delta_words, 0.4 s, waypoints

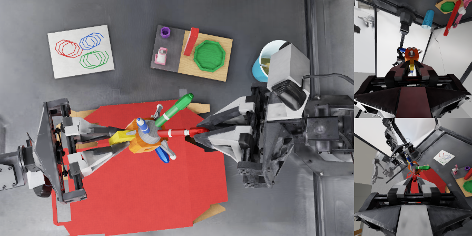R 72 495 9, -87 49 -3, 28 54 79, 14. L -51 537 -3, 96 18 20, -24 24 94, 12. Camera 867, 7 100 6, 100 -7 0

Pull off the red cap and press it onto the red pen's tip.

R left 12 down 4 tipaway 0 close 14 L down 1 close 12
